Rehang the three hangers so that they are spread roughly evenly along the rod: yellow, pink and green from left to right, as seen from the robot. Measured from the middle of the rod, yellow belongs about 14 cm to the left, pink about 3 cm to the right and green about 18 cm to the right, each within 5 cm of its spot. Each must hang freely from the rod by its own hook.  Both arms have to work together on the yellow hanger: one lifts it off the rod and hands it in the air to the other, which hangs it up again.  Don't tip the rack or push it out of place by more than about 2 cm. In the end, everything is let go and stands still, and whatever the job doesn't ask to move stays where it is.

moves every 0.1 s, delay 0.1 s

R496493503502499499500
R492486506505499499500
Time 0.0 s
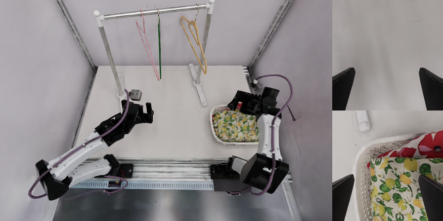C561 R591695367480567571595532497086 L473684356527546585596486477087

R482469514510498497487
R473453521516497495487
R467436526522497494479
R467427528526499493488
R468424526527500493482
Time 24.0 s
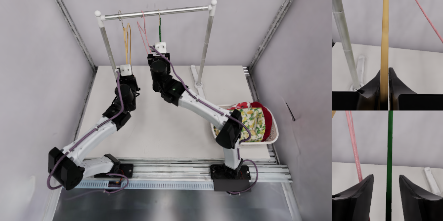C561 R493642402496503600600497504034 L458653387489497599599498511005

R503494505502501504466 L496511500
R503496505501501503466 L496513500498498502496
R501497503501500502478 L496515499497498502496
R500498501501500502495 L496516500496498503496
R499498499501500501495 L496515499496498503496
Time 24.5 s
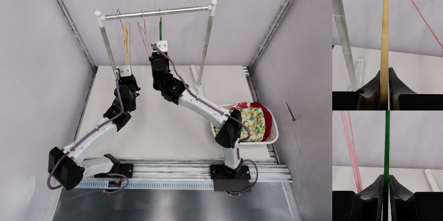C561 R493641404497501600600500503006 L458653387489495599599497511005

R499498499500500501495 L497510499497498502496
L497507500
L498505500
R502498499 L499504500
R503496499499499499495 L500504500
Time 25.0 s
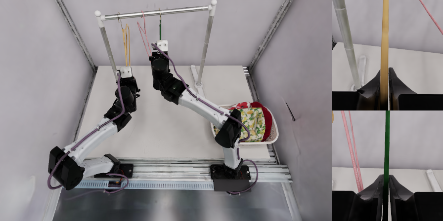C561 R493641404497501600600501503006 L457655387487496599599499513005

R514492500499495499495 L500503500
R525490501499492499495 L500502500
R540490502499490499495 L500502500
R551488500499489499495 L500502500
R550488499500488500495 L500502500
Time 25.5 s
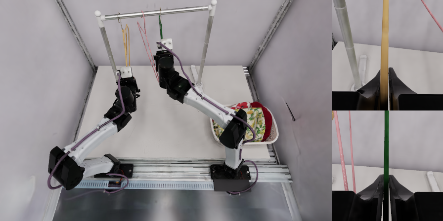C561 R499641406491502600600500509006 L457655387487497599599499513005

R546489498501487501495
R541491497501485501495
R537492496501485501495
R538490497501487501495
R540491497501489501495 L500502500
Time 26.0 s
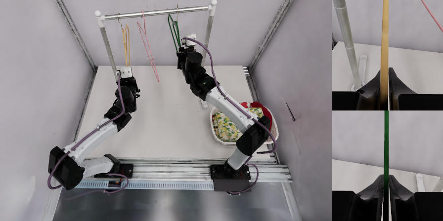C561 R519640409481504598598500519006 L457655387487497599599499513005

R536492496501490501495
R538495495501491500495
R538496495501492500495
R530497494501493500495
R525498494501494500495
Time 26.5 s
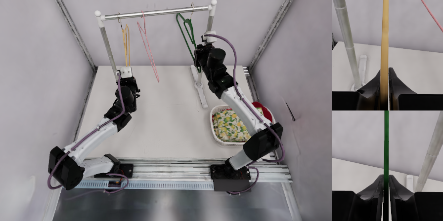C561 R536640412475504597597501525006 L457655387487497599599499513005

R519500493502495500495
R512502492502495500495
R508501492502497500495
R504498493502498500495
R502497493
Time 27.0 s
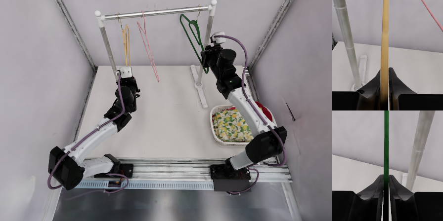C561 R543642412471504596596501529006 L457655387487497599599499513005

R502496493
R503496493
R503496493502500500540
R503496494502500500540
R503495494502500500539
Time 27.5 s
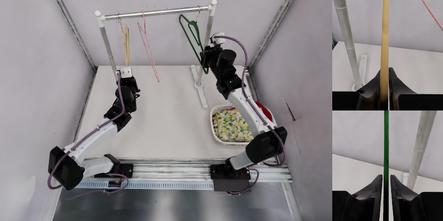C561 R543642411470504595595501530026 L457656387487497599599499513005

R502494497502500500508
R502497499
hold
R500504501
R499504501
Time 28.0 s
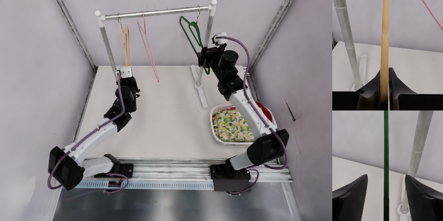C561 R543640410470502595595501530050 L457656387487497599599499513005

R500499498
R501496495
R504489484
R507482474
R511480462
R513483456
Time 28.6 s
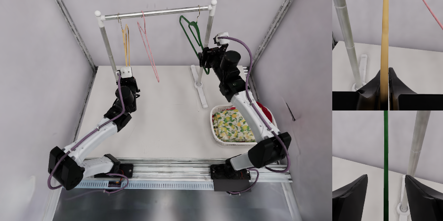C561 R545636406470500595595501530050 L457656387487497599599499513005

R511493460497500499500
R508505466495500498500
R505514474493500498500
R503519479492500497500
R503518483492500497500
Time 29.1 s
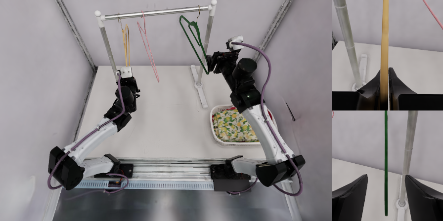C561 R550628391470495595595502530050 L457656387487497599599500513005

R502515485493500498500
R501513488494500498500
R500514490494500498500
R500514492495500498500
R499514492495500498500
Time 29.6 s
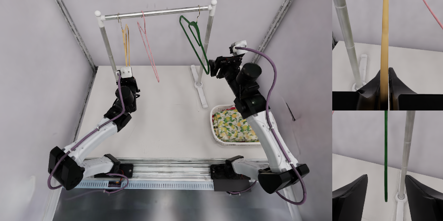C561 R552628386470497595595501530050 L457656387487497599599500513005

R499513492495500498500
R499511492495500498500
R499511495495500498500
R498513497495500498500
R497514500495500498500
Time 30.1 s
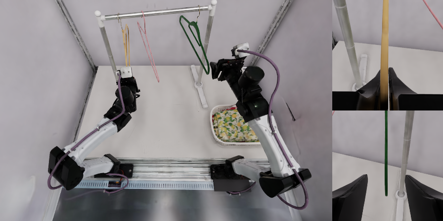C561 R553628383470497595595502530050 L457656387487497599599500513005

R497514501495500498500
R497513501495500498500
R497512501495500498500
R497511501495500498500
R498508502497500499500
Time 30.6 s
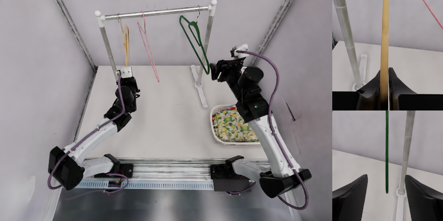C561 R552630382469499595595501531050 L457656387487497599599500513005

R500505502
R501502503
R501501503
R501501502
hold
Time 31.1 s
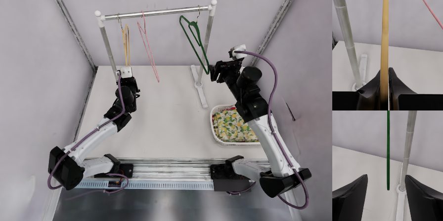C561 R552631382469502595595501531050 L457656387487497599599500513005

hold
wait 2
L501500500500500500540
L501500500501500500540
L500498500501500499540
R500498500 L499494501503500498509
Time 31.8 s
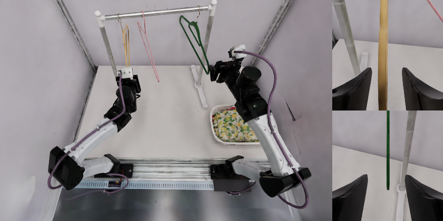C561 R552632383469502595595501531050 L457658387487500599599502513043

R500497500 L499491501503500498505
R500497500 L500490501504500498500
R500497500 L500491500503500498500
R500497500 L500491500503500498500
R499497500 L500487498503499498500
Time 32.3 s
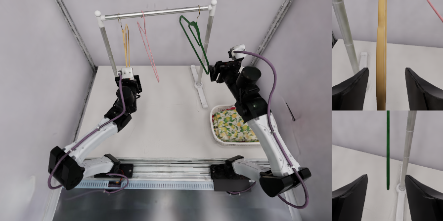C561 R552632383469502595595501531050 L457658387488499599599501512049

R499497500 L500484496
R499498500 L500470489
L499455483
L501437475
L501431470
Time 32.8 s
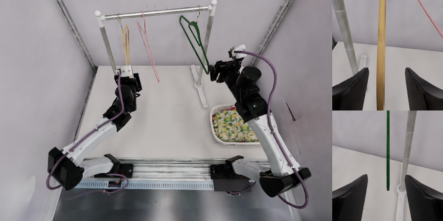C561 R552632383469502595595501531050 L458651386488497599599499512049

L509445478497495501500
L518464488494493503500
L528491504492490506500
L532509515491488507500
L533518520492487507500
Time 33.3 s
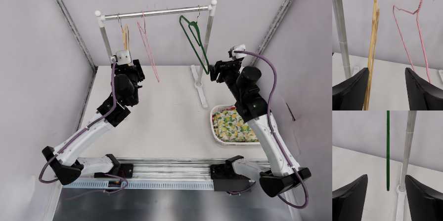C561 R552631383469502595595501531050 L466628381486493599599493514049

L522512514494489505500
L518499510498490501500
L518493510501490498500
L526496515501490498500
L528510522500491500500
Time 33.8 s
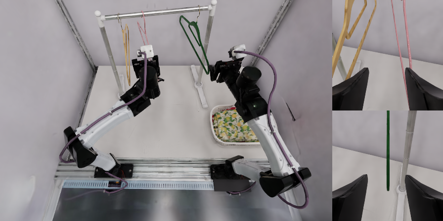C561 R552631383469502595595501531050 L478634389476499597597499524049

L524519526499492501500
L509518526500494500500
L496513525501495499500
L489504519502496498500
L488500516502497498500
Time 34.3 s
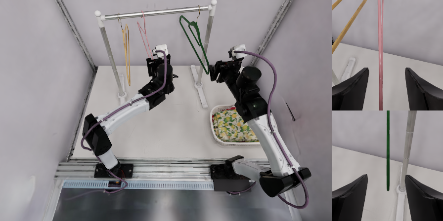C561 R552631383469502595595501531050 L486643399470500595595502530049

L496500509
L501503505
L503503503
L503502502
L502502501
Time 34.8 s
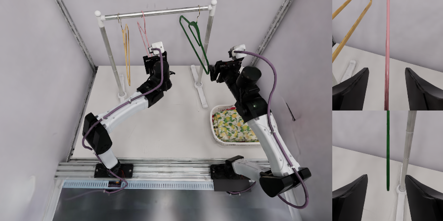C561 R552631383469502595595501531050 L483642402468499595595499532049

L502502501
L502502501499501501460
L501501501499500500460
L500500500499500500461
L500499500499500500489
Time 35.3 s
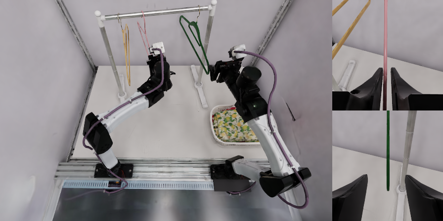C561 R552631383469502595595501531050 L484643403469499595595500531008

hold
hold
hold
hold
hold
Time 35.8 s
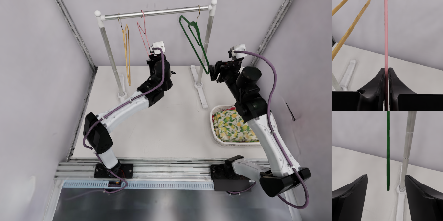C561 R552631383469502595595501531050 L484643403469500595595501531004

L500497499
L500495499
L507492500
L513489501500501500497
L527491503500502500497
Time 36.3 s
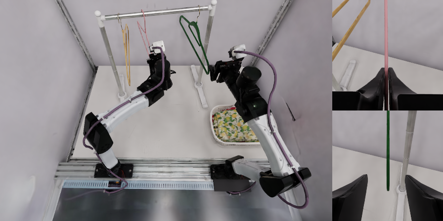C561 R552631383469502595595501531050 L485642403469500595595500531004

L538495502499503500497
L534500499499503501497
L536504498499503501497
L534505498499502501497
L530503499
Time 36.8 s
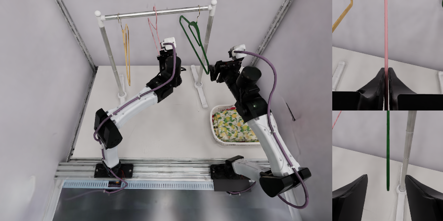C561 R552631383469502595595501531050 L497640406474500596596500526004

L526505498500501500497
L514508495
L505505496
L501501496
L501501496
